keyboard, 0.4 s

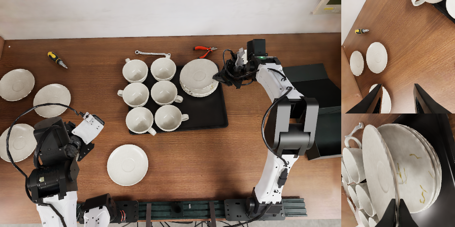R 168 821 458, -64 73 26, 67 69 -28, 4. L -289 679 201, -18 75 64, 67 57 -48, 36. Camera 920, -1 94 35, 100 1 0

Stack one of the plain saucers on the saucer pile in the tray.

R> a1 x4 L> x1
